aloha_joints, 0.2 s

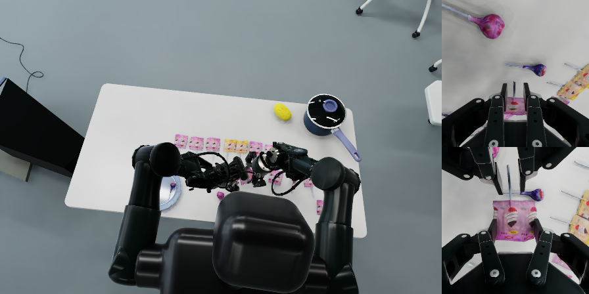R joints 90 -6 -37 62 59 -2 -36, 371 -58 65, -3 32 -95, 94 34 9, 56. L joints -96 -4 37 -85 60 -11 15, 344 -4 73, 25 -28 -93, 89 44 10, 26. Camera -9 32 1268, 38 2 -92, 9 -100 1
[-1.680, -0.062, 0.646, -1.485, 1.051, -0.200, 0.264, 0.29, 1.563, -0.099, -0.647, 1.089, 1.021, -0.027, -0.637, 0.63]

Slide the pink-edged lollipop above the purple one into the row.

[-1.680, -0.066, 0.646, -1.482, 1.049, -0.209, 0.263, 0.00, 1.563, -0.097, -0.647, 1.090, 1.021, -0.028, -0.635, 0.51]
